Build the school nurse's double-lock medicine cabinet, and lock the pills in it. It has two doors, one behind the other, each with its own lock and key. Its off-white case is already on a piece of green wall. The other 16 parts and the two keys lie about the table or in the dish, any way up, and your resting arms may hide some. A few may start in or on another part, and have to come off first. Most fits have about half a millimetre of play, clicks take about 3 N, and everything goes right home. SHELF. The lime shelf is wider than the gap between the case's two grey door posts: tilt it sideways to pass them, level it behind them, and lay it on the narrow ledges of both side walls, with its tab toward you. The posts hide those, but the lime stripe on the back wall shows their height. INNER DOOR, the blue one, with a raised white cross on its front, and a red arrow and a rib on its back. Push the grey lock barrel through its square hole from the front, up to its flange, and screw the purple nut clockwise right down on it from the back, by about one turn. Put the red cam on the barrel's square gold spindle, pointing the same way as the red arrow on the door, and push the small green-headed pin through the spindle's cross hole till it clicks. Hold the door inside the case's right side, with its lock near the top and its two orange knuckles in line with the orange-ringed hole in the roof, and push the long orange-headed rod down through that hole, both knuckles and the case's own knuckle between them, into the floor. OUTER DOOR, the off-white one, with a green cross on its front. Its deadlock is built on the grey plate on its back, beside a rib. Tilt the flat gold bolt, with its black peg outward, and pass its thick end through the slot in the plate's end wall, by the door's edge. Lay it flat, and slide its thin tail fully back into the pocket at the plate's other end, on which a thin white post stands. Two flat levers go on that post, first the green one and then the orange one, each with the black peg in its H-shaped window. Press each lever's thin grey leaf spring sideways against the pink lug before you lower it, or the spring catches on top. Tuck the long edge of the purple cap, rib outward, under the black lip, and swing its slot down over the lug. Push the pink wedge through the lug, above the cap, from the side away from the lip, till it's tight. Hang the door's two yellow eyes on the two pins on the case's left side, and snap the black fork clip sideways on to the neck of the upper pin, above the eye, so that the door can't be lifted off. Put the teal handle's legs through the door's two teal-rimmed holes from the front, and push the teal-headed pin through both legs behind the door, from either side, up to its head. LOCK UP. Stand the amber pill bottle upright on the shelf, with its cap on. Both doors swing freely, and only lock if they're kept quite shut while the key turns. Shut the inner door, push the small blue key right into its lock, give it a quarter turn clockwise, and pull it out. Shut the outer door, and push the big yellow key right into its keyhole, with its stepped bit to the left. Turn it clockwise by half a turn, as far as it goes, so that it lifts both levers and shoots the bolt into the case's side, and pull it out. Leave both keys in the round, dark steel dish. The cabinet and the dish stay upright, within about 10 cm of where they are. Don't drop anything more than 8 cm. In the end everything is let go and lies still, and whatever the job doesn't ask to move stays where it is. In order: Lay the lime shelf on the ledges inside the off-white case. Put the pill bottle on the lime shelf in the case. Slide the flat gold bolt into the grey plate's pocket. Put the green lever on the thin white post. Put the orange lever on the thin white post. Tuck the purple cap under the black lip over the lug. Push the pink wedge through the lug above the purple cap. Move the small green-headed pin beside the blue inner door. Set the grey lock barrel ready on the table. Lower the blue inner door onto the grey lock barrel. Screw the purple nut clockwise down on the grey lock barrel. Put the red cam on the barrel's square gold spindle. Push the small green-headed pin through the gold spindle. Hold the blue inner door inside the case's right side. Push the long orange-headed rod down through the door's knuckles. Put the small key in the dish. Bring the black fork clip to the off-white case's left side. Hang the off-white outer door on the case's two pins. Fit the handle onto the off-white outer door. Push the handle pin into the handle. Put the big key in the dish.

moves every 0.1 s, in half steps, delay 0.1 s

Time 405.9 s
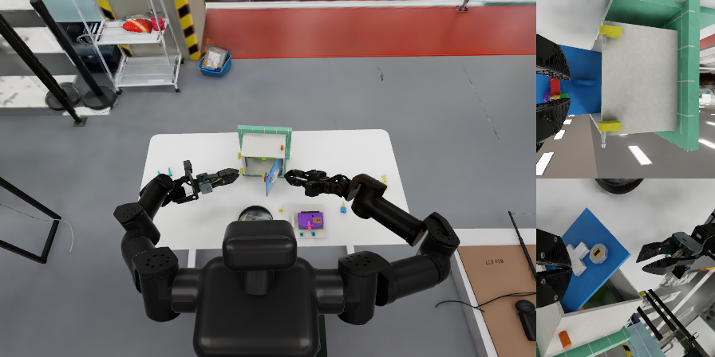C560 R516771406424545547507434575000e614714310 L469780414594499533498400501023e401729334

R503520477481522523500 L480500503
R503518479481522523500 L480500503
R501518478479522523500 L482498501
R503518477479522523500 L484498500
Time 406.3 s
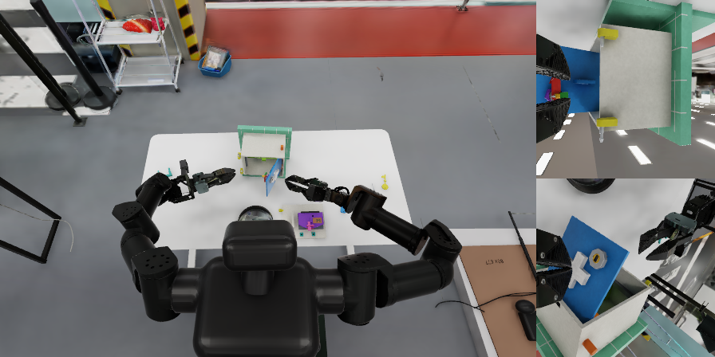C560 R516774402425539554531448580000e615715305 L465779414594499533498400501023e401728335

R503518477481522523500 L480500501
R501518480481522523500 L480500501
R499518478481520523500 L482500501
R501516478481520523500 L482498501
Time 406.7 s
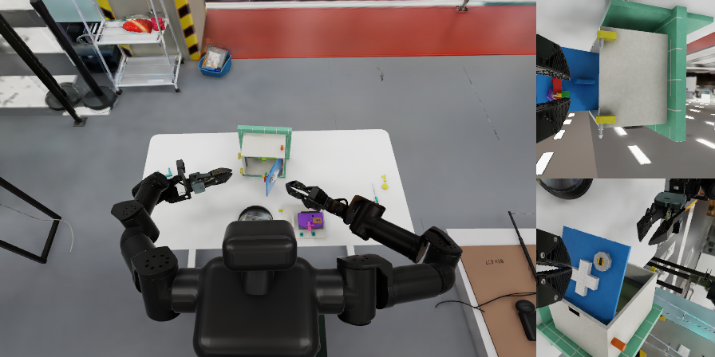C560 R517777398429534561552467579000e616717302 L461779414594499533498400501023e401727335

R503518477481522523500e498518474 L482498502
R501518478481522523500e498520474 L484498500
R499516478479522525500 L484500500
R485524496485518520500 L482500501
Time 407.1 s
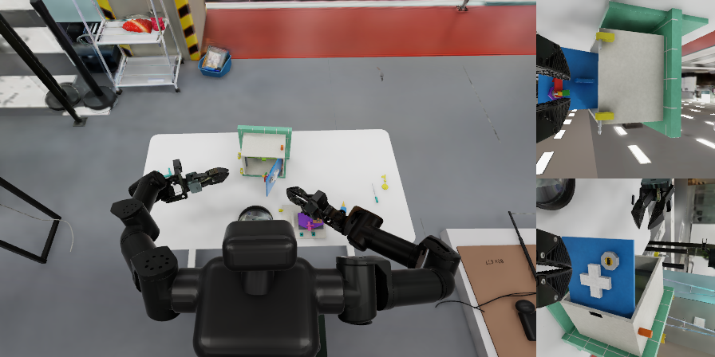C560 R518780394434531568568488572000e615720298 L458778414594499533498400501023e401726336

R473536512488514514500 L482498502
R473536522493506507500 L488498502
R479530523 L492500501
R485524522 L494500499
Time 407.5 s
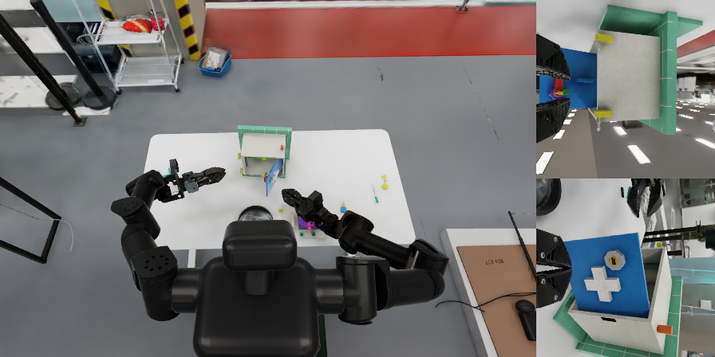C560 R513786397436530571574499567000e611727299 L455778415594499533498400501023e402725337

R486520518 L496500501
R490518514 L496500501
R491512511 L498500500
R493512509 L498500500
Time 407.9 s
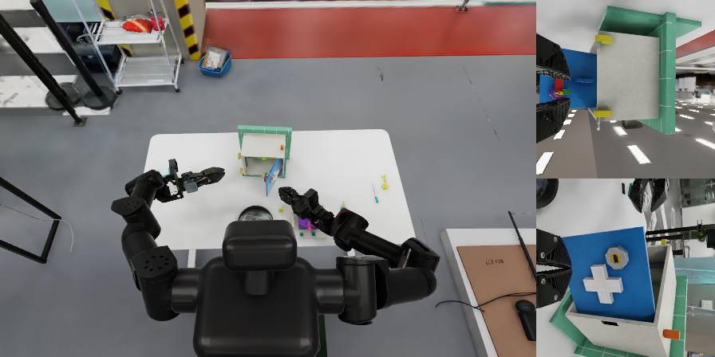C560 R510789400436530571574499567000e608731301 L454778415594499533499400501023e402725338

R493512509 L496500501
R493512509
R493512509 L498500498
R495510505
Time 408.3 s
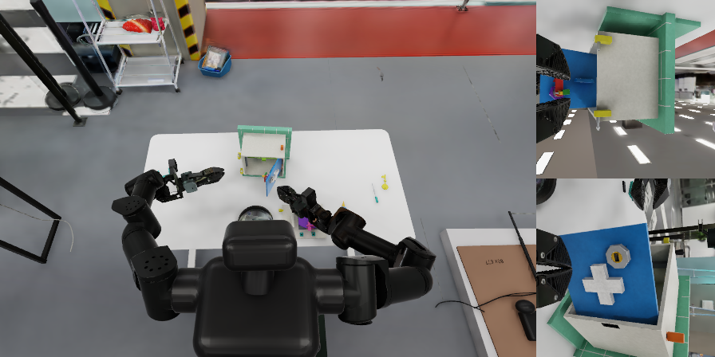C560 R508790402436530571574499567000e606733302 L454778415594499533499400501023e403725338

R498506500
hold
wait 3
R477504511500504500500
R454504521
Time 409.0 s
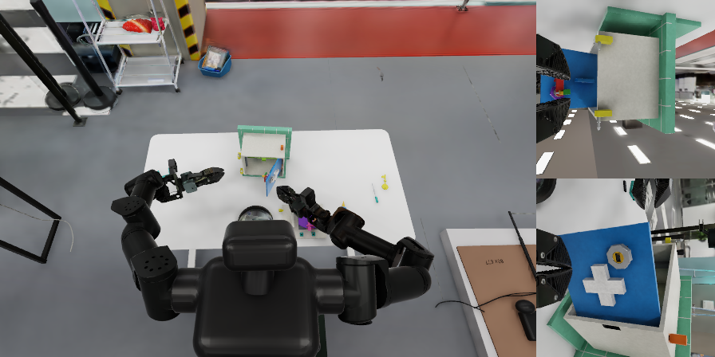C560 R507791403437531571575499567000e604734303 L453778414594499533499400501023e402725338

R443498524500514502500
R450498529500526500500
R443498526500528500500
R444496530500528502500
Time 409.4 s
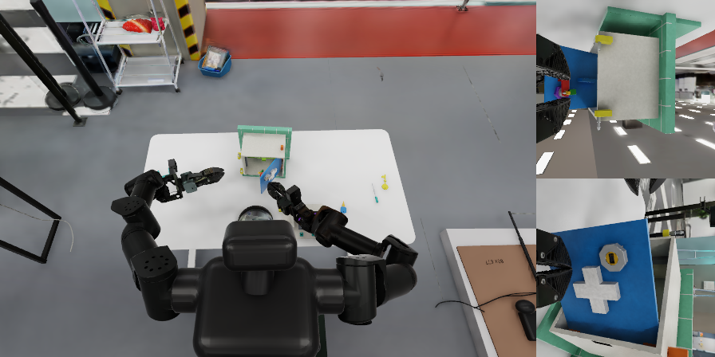C560 R498792409448531579583499555000e595741307 L453778414594499533499400501023e402725338

R451498539500530502500
R460500544500530500500
R464500549500530500500
R471500553500530500500e409530515
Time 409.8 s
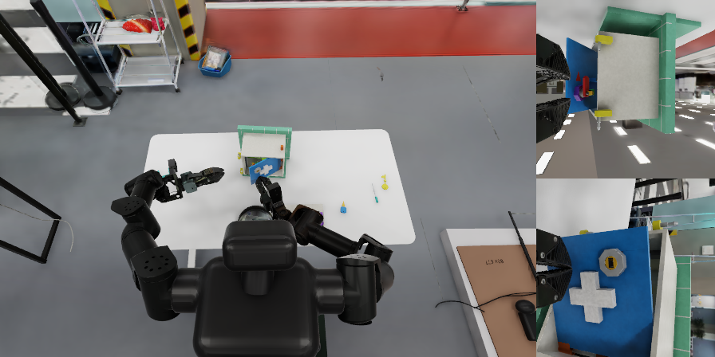C560 R488791417466531589593499536000e580749311 L453778414594499533499400501023e402725338

R484500532498518500500e444518506
R492504527498516500500
R499506535500520500500
R489500534500516502500
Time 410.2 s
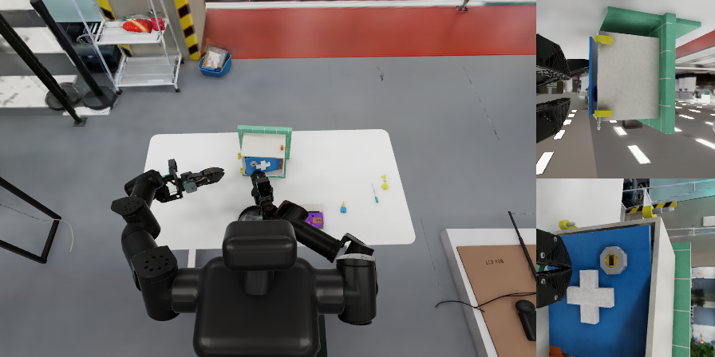C560 R484792425480531593598499521000e566753314 L453778414594499533499400501023e402725338

R499500520500510500500
R501498518500510500500
R499500520500510500500
R497498521500510500500e479492521
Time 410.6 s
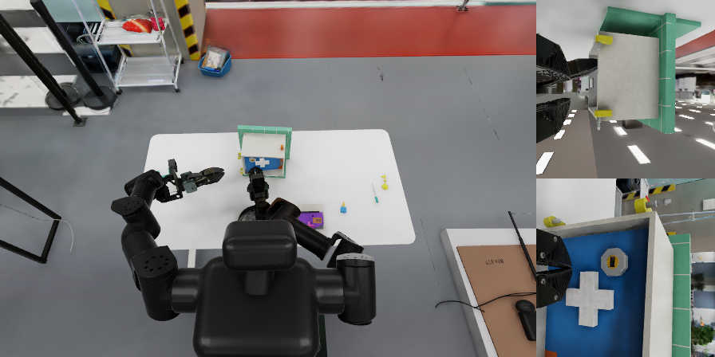C560 R483792429488531594599499513000e559753316 L453778414594499533499400501023e402725338

R502500518500510500500e483490523
R498498512500506500500
R498500512
R500502514500504500500
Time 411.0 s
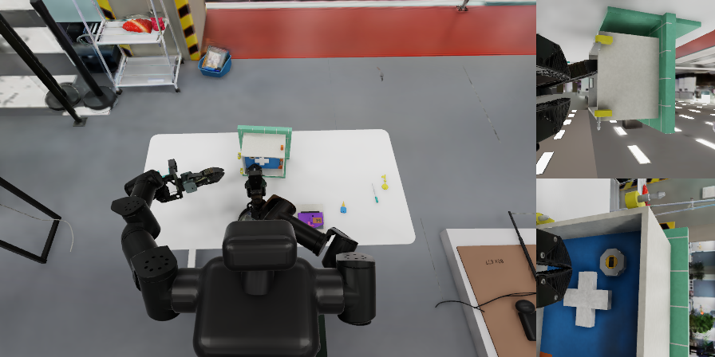C560 R483791432493531595600499508000e555752319 L453778414594499533499400501023e402725338

R504500512
R503498508e502492514
R505496507e506492513
R507496507
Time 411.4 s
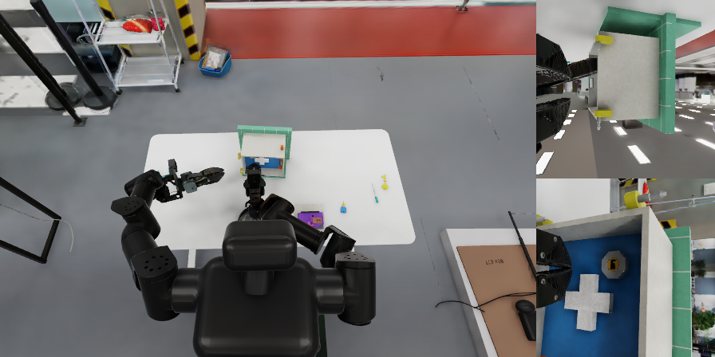C560 R482792433494532595600499507000e554751320 L453778414594499533499400501023e402725338

R507496507
R507496507
R507496507
R507496507
R507496507
R507496507
R507496507
R507496507
R507496507
R507496507
R509486479
R511478450
R502486453
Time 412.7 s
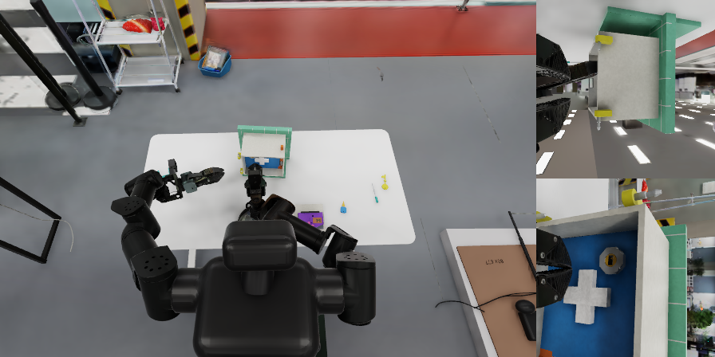C560 R484790431495531595600499506000e556751320 L453778414594499533499400501023e402725338

R514492454500500502540
R537494448500502500540
R529500460500500500536
R534502471500500502518
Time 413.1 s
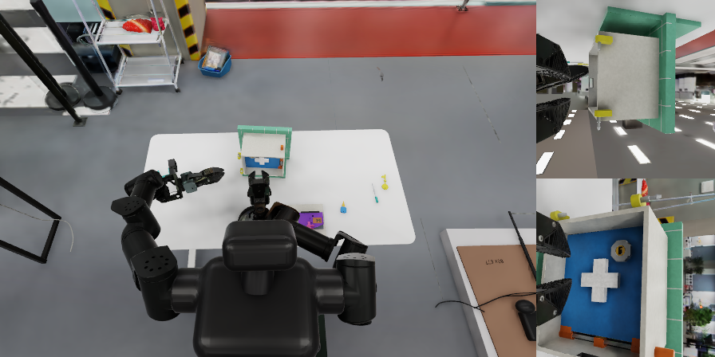C560 R488789421495531595600499505031e565753315 L453778414594499533499400501023e402725338

R552506470502502502507
R568512466500504500500
R537506479
R536504481500502500500
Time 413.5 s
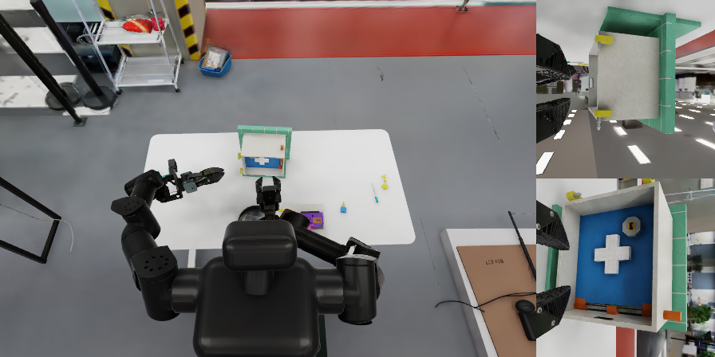C560 R498790416497530595600499504043e574753309 L453778414594499533499400501023e402725338

R553504474502504502500
R570512468
R538506481
R536506481500502500500
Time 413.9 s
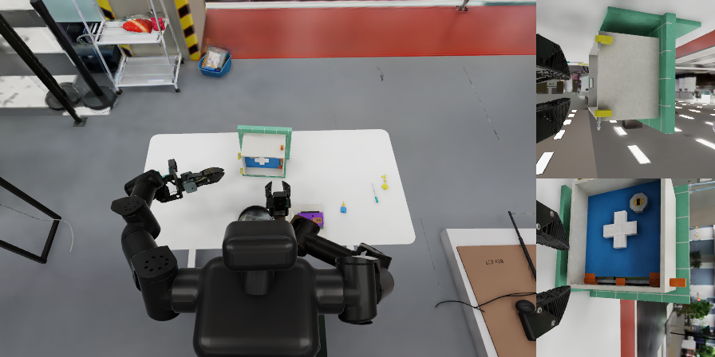C560 R509792411498530595600499502043e582751304 L453778414594499533499400501023e402725338

R551504473502504502500
R568512466
R538506481
R538504481500502500500
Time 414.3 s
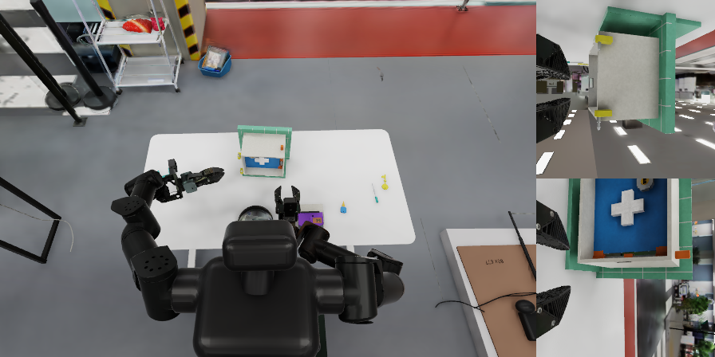C560 R519793406500529596600499500043e589749299 L453778414594499533499400501023e402725338

R551504475
R566514469500504500500e536484457
R538506481e516494470
R537506479
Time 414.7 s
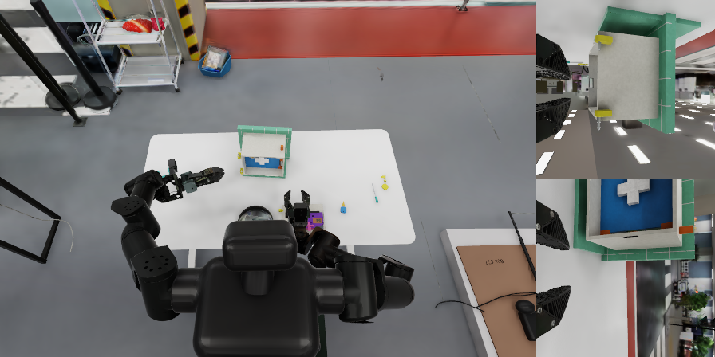C560 R529795401502529596600499498043e595746294 L453778414594499533499400501023e402725338

R553504474502502500500
R568512468502504498500
R537506479
R540506480500502500500
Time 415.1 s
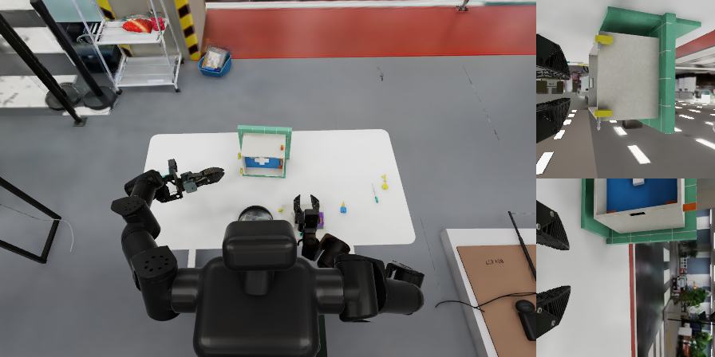C560 R539796397504528596600498497043e600742289 L453778414594499533499400501023e402725338

R553506474500504502500
R566512469
R538508481
R542510480500504500500e511488476
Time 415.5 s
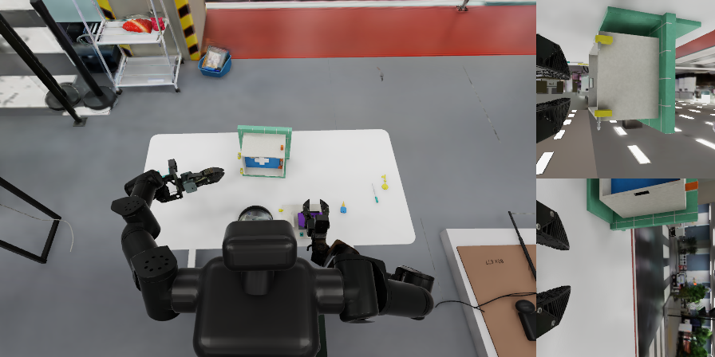C560 R548797392505528596600499495043e605738285 L453778414594499533499400501023e402725338

R555508474e516484471
R570516466500504498500
R544508480
R542510480500502500500
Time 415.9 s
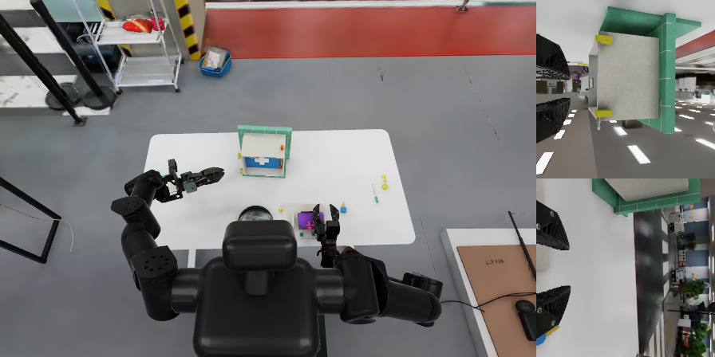C560 R559799387507527596600499493043e608734280 L453778414594499533499400501023e402725338

R555508476502504500500
R564514469
R540508480
R534508485
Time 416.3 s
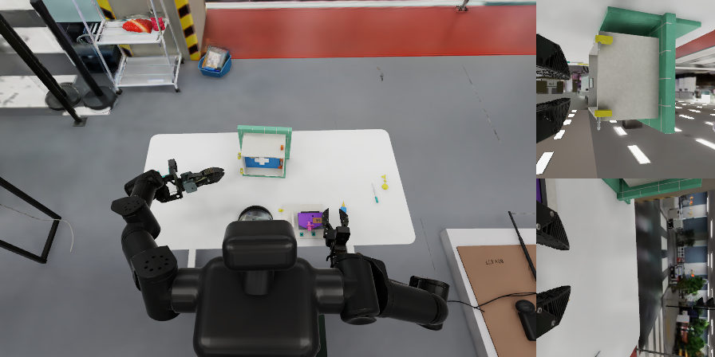C560 R568801382509526596600499491043e611731278 L453778414594499533499400501023e402725338

R534506485500502500500
R536508483
R526504486500502500500
R523504491
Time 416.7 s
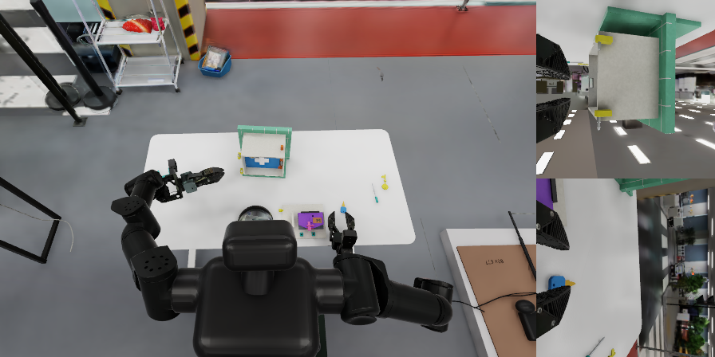C560 R574802379510526596599499490043e612728277 L453778414594499533499400501023e402725338

R519504491
R517502494
R515502494500502500500
R515502494
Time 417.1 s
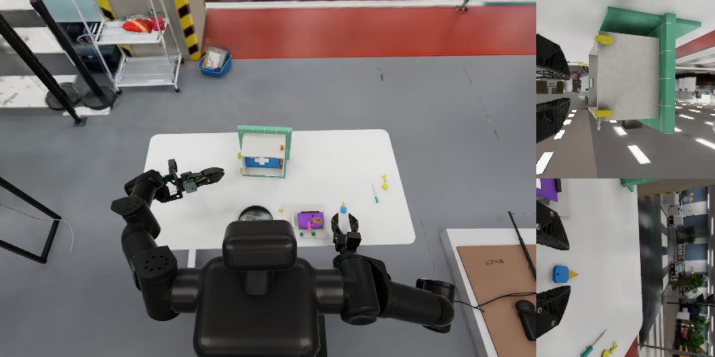C560 R577802378510526596599499490043e613727276 L453778414594499533499400501023e402725338

R517504492
R511502494
R506502497
hold
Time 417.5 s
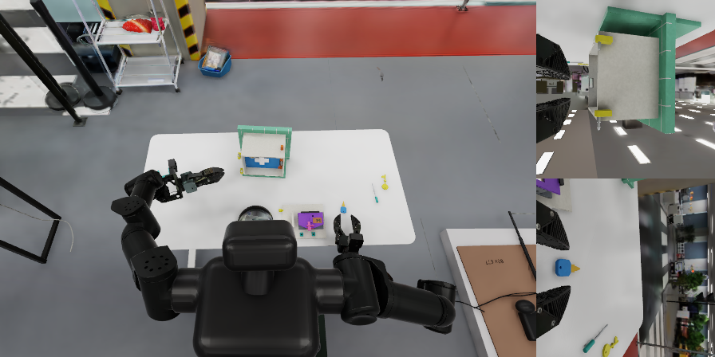C560 R580802377511526596599499489043e613727276 L453778414594499533499400501023e402725338

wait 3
R502514518498504500500
R504526530494506501500
R501524534494504501500
R502520528494504499500
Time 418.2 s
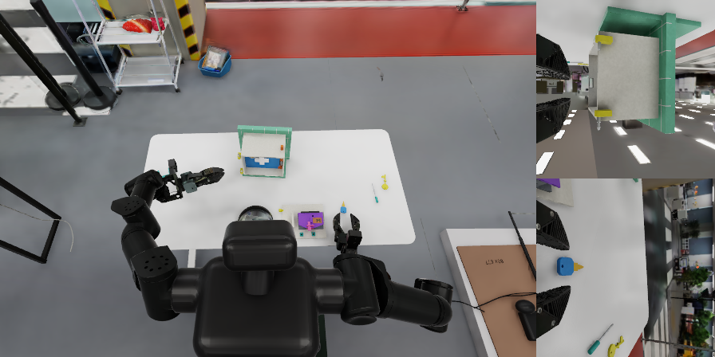C560 R580806380513529595599499486043e612729277 L453778414594499533499400501023e402725338

R501514520
R500510516
R502512512
R502510512
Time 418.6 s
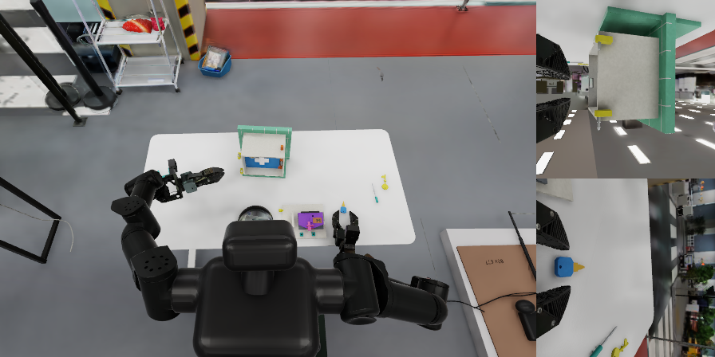C560 R580809384515531594599498485043e610732278 L453778414594499533499400501023e402725338

R502510512
R502510512
R502510512498502500500
R501506510
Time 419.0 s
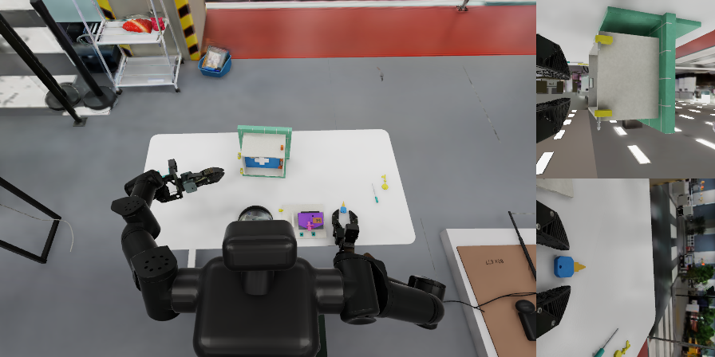C560 R581811386515532594599498485043e609733279 L453778414594499533499400501023e402725338

R499500506
hold
hold
hold
R500500500500500500460
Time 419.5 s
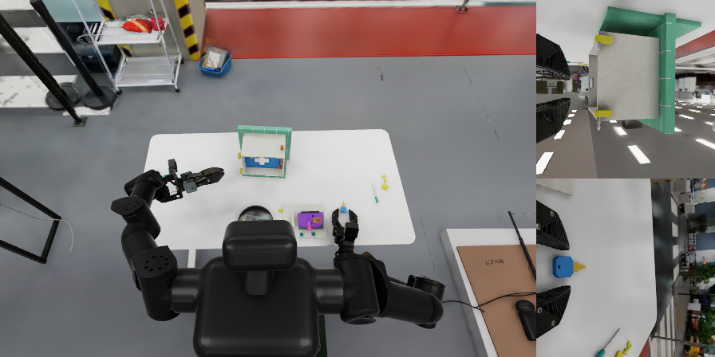C560 R581812387515532593599498484043e609734280 L453778414594499533499400501023e402725338

R500500500500500500460
R500500500500500500467
R500502500500500500476
R500502500500500500476
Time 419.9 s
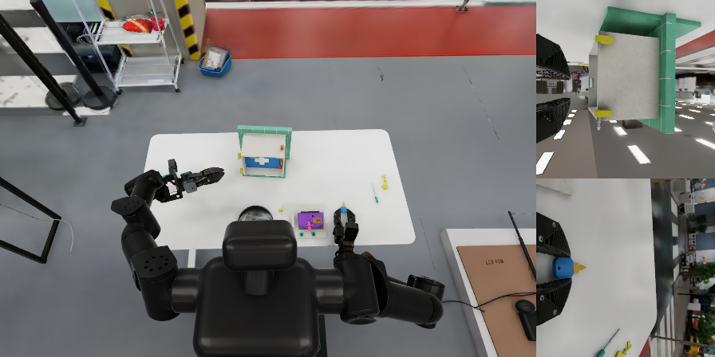C560 R581812387515532594599498484025e609733280 L453778414594499533499400501023e402725338

R500500500500500500476
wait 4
R500472502
R501444504
R479434511
R460442514
R440456520502496502490
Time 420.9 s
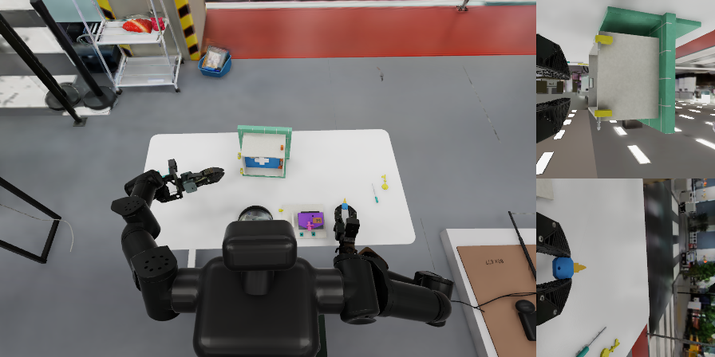C560 R579803388516533593599498484025e612729281 L453778414594499533499400501023e402725338

R433468526
R429476524
R454484515
R456484514504498501490e482524501
